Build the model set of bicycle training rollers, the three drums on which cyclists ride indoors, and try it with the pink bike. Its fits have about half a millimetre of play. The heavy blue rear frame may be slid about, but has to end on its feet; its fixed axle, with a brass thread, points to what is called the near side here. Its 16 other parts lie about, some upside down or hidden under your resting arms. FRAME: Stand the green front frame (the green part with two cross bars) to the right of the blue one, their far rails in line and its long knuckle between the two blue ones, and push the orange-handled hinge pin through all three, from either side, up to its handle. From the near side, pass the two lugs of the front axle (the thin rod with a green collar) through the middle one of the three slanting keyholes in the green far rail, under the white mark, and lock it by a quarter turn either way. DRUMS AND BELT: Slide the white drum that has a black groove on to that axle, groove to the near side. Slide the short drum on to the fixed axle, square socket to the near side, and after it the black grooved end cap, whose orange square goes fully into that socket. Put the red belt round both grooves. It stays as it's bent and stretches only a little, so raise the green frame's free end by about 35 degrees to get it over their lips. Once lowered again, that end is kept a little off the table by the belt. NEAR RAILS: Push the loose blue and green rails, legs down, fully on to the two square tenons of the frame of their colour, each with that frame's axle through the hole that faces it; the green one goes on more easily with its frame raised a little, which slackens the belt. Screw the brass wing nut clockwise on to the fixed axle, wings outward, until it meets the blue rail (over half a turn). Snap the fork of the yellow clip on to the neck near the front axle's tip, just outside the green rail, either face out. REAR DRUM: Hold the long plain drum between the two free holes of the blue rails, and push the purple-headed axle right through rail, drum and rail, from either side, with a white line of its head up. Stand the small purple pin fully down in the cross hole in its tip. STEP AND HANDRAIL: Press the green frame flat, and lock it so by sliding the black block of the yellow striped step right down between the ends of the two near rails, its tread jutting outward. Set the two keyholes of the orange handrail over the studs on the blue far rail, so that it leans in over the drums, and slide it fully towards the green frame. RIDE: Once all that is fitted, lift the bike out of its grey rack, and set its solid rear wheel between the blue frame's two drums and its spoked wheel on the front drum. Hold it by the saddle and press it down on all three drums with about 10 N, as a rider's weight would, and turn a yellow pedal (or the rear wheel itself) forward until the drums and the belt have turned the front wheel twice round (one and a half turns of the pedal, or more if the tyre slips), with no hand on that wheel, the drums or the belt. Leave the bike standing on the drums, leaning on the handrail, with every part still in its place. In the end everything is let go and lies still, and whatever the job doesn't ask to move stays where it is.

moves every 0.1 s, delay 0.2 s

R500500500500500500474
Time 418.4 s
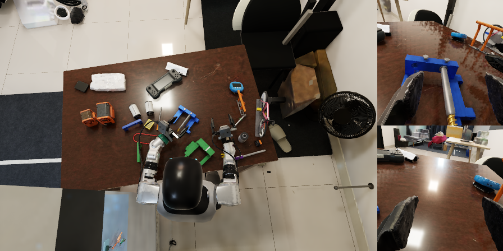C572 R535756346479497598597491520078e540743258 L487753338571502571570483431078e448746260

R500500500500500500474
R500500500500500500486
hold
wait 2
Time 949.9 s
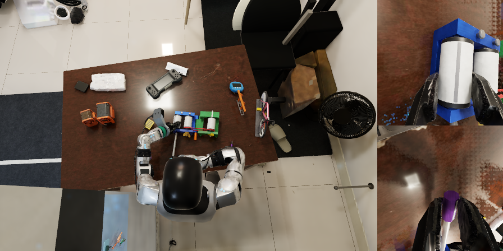C572 R473765288448585513416447510017e543724289 L479765339555562556578438492039e444740274

L501497501
L501498501
L501498501
L501498501
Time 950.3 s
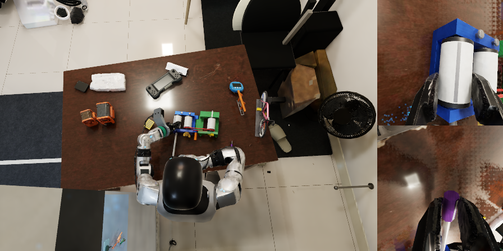C572 R473765288448585513416447510017e543723289 L479765339556562555578437492039e444740274

L500498501
L500498501
L501498501
R500500502 L501498501
R500500503 L501498501
R500500504 L501498501
R501501504 L501498501
R501501504 L501498501
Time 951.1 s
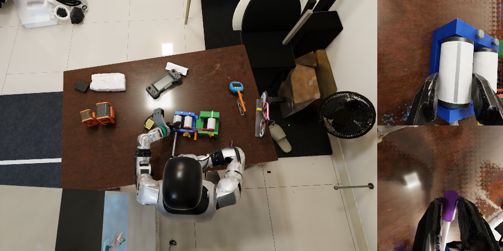C572 R473765289448584514416446510017e543723289 L479765339556562555578437492039e444740274

R502501505 L501498500501499499490
R502501505
R502501506
R501501506
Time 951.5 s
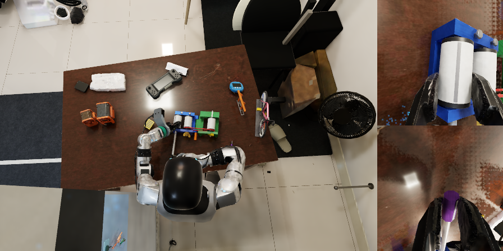C572 R473764290448584513416446509017e543723289 L480764339556562556578438491039e445740274

R501501506
R501500505
R500500503
hold
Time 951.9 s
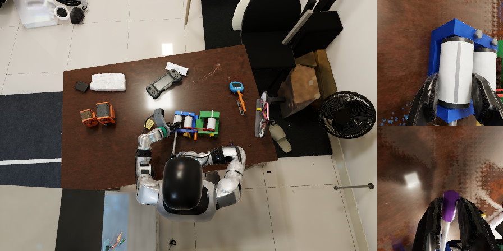C572 R474765292448585513416447510017e543722289 L480764339556561556577437492039e445740274

hold
hold
hold
hold
hold
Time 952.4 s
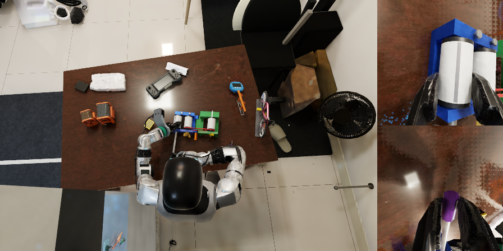C572 R474765292448584513416447510017e543722290 L480764339556561556577437492039e445740274

hold
R501500501500499500506
R501500502
R501500503
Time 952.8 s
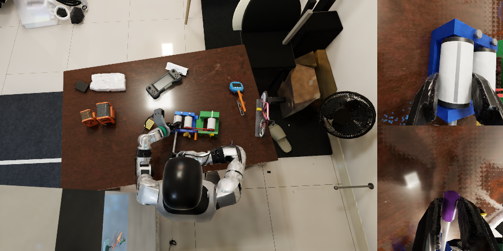C572 R474765292448584513416447510017e543721290 L480764339556561556577437492039e445740274

R501500503
R501500503
R501500503
R501500504
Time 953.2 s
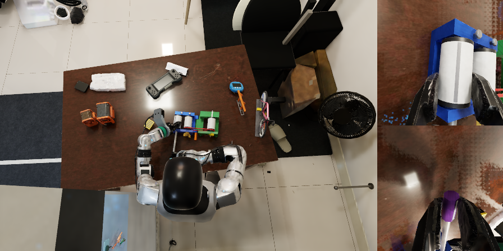C572 R474765293448584513416447509017e544721290 L480764339556561556577437492039e445740274

R502500505500499500500
R501500506
R501500507
R501500509
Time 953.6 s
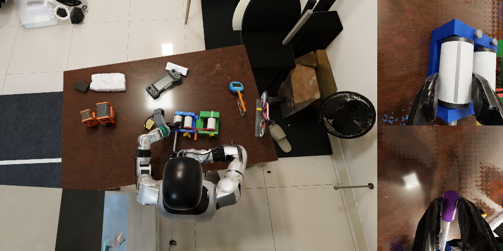C572 R474765293448585510416447508017e544720290 L480764339556561556577437492039e445740274

R501500510
R501499509
R501499509502503500500
R501499509502503500500
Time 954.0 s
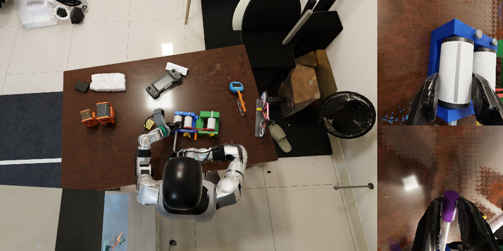C572 R474765293447585508416447507017e544720290 L480764339556561556577437492039e445740274

R501499509502503500500
R501499509502503500500
R501498509502503500500
R501498509502504500500
R501499509502503500500
R501499509502503500500
R501499508502503500500
R501498508502503500500
R501498508502503500500
R501499509502503500500
R502499509502504500500
R502498508503504500500
R503498508503505500500
R504499508504505500500
R503500502
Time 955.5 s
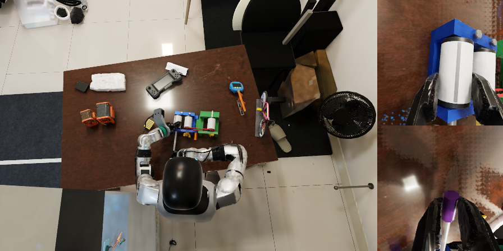C572 R474765295447584511416446508017e544720290 L480764339556561556577437492039e445740274

R503502501
R502503502
R502503503
R502502503
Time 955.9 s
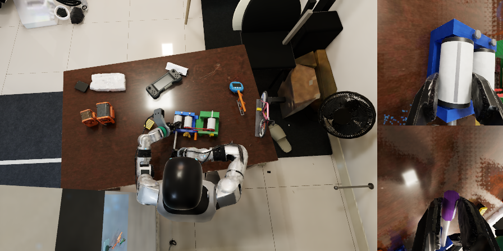C572 R475764297447583515417445509017e545720290 L480764339556561556577437492039e445740274

R502501503
R502501502
R502501500
R501502499
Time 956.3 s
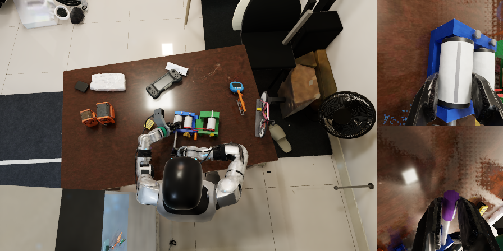C572 R475764299447583515417446509017e545719291 L480764339556561556577437492039e445740274

R501502499
R501502499
R501501498
R502501498
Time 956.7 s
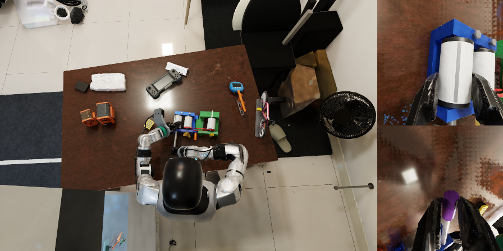C572 R475764299447583516417445509017e545719291 L480764339556561556577437492039e445740274

R502501498
R501501498
R501501498
R501501498
R501501498
R502501498
R502501504499500503500
R501501510499499507507
R501501516500500510500
R501501521501501511500
R502501521501501511500
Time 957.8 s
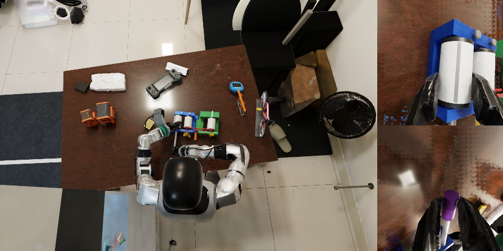C572 R475765301442580514420440508017e547718290 L480764339556561556577437492039e445740274

R502501521501500511500
R501501512500500507500
R501501510500500505500
R501500510499500505500
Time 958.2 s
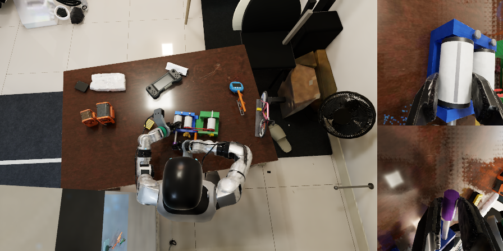C572 R475765308432572515428431507017e549718290 L480764339556561556577437492039e445740274

R501500508499500505500
R502500506
R502500506
R502500507
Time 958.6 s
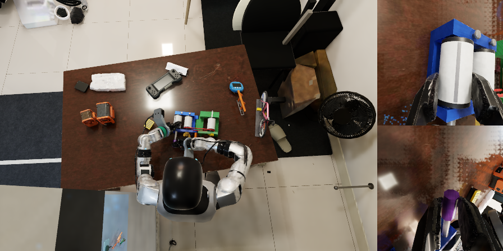C572 R475765310429569514431428507017e549718290 L480764339556561556577437492039e445740274

R502501507
R502501508
R501500508
R502501508
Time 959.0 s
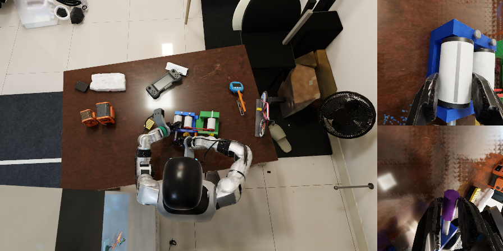C572 R476765312428568514432427507017e549717290 L480764339556561556577437492039e445740274

R502500508
R502501506
R501501505
R501500504
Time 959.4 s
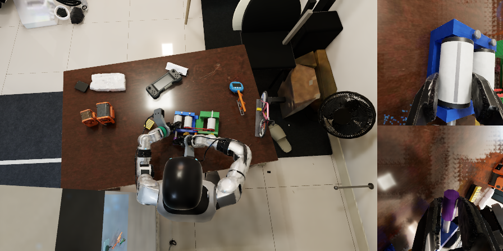C572 R476765313428568514432427507017e548717290 L480764339556561556577437492039e445740274

R501500503
R502500503
R502501503
R501501503
R502500503
R502500503
R502501503
R502501503
R502500503
R502500503
R502501503 L500500500500500500514
R502500503 L500500500500500500511
R502501503 L500500500500500500509
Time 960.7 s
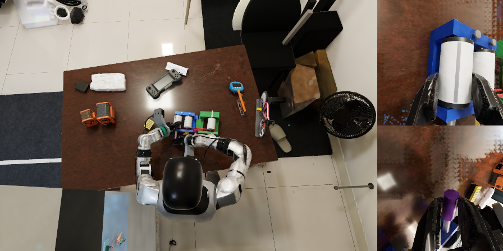C572 R476765313428568514432427507017e548717291 L480764339556561556577437492040e445740274

R501500503 L499500502
R502500503 L499500502
R502501503
R501500503
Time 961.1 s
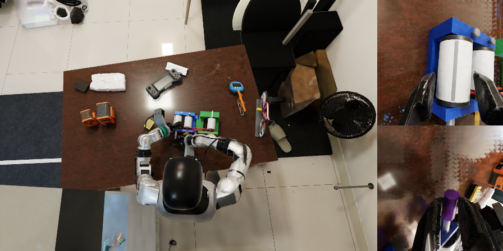C572 R476765313428568514432427507017e548717291 L480764339557561556577436491049e445740274

R501500503
R502501504 L495496502
R502500505 L491491502
R502501506 L488487503
R502501506 L486486503
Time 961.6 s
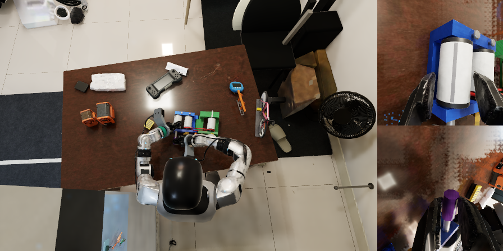C572 R476765314428568514432427507017e548717291 L479763339556561556577437491049e444739275

R502501506 L480488506
R502501506 L476490508
R502501506 L475491509
R502501506 L479493507
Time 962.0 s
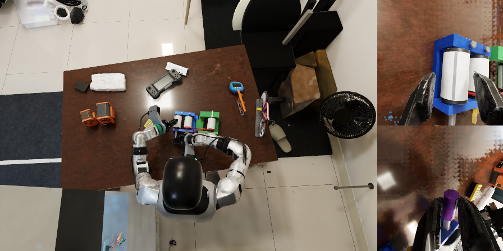C572 R476765315428568514432427507017e548716291 L474759341556561556577437491049e441737277

R502501506 L481496506
R502501505 L488498504
R502501504 L490499503
R502501504 L491498503
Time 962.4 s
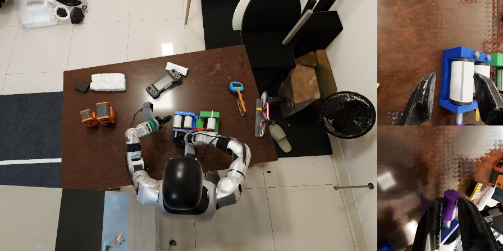C572 R476765316428568514432427507017e547716291 L467756344557560556577436491049e437733279

R503501504 L489497504
R502501504 L490498503
R502501504 L490498503
R502501504 L490498503e491490501
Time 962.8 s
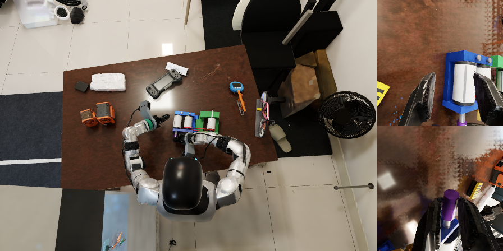C572 R476765316428568514432427507017e547716291 L464755345557560556577436491049e435731280

R502500503 L490498503e491491501
R502501502 L495498502
R501501502 L499498502
R502501503 L498497502
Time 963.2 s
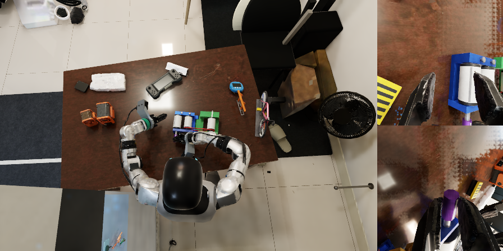C572 R476765317428568514432427507017e547716291 L461755346556562555577437492049e433728281

R502501502 L498497501
R502501502 L497497501
R502501502 L497497501
R502501502 L497497501
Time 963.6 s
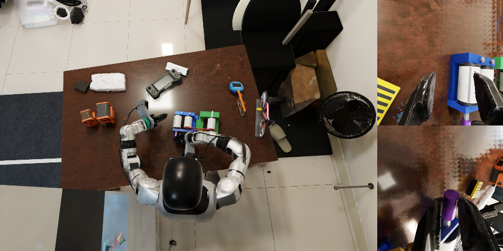C572 R476765317428568514432427507017e547716292 L462755346556561555577437491049e433728281

R502501502 L497497501
R502501502 L497497501
R502501502 L497497501
R502501502 L497497501
R502501502 L498498501
R502501502
R502501502
R502501502
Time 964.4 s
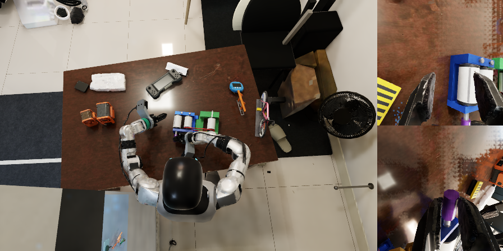C572 R476765317428568514432427507017e547716292 L461755346556561556577437492049e433728281

R502501502
R502501501
R501501501500501498505
R501500501500501496500
R501500501500500495500
R501500500500500495500
R501501500500500496500
R501500500500500496500
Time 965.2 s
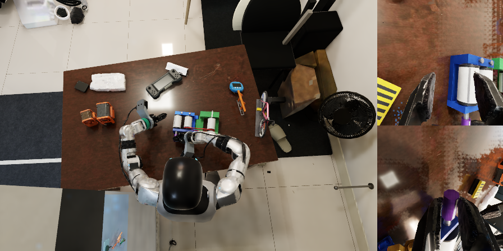C572 R476765317431571514429430508017e546715292 L461755346556561556577437492049e433728281

R501500500499500495500
R501501500499500495500
R501501500499500496500
R501501500500500496500
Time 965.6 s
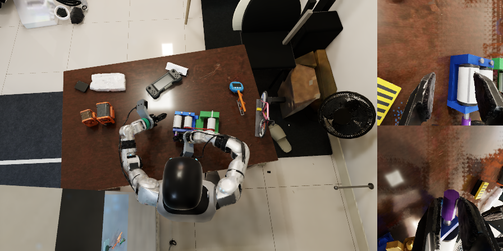C572 R476765317435574514426433508017e545715293 L461755346556561556577437492049e433728281

R501501500500500495500
R501501501500500495500
R500500501500500495500
R500500500499500496500
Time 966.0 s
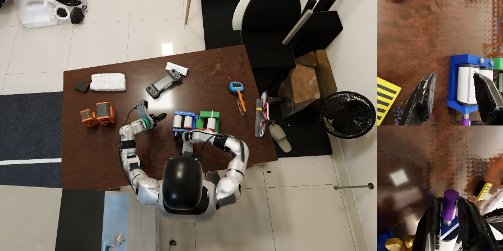C572 R477765317439578514422438509017e544714294 L461755346556561556577437492049e433728281

R501500500499500496500
R501500500500500496500
R501500500500499495500
R500500500500500495500
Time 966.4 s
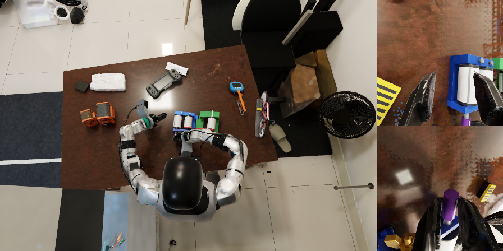C572 R477765317443581513419441509017e543713294 L461755346556561556577437492049e433728281

R500500501500500496500
R500500501500500496500
R501500502500500497500
R501500504
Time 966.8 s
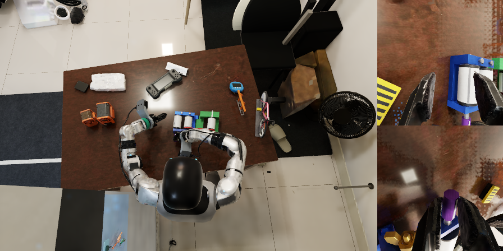C572 R477765317447584513417446509017e542712295 L461755346556561556577437492049e433728281

R500500505
R501500507
R501500506
R501500506
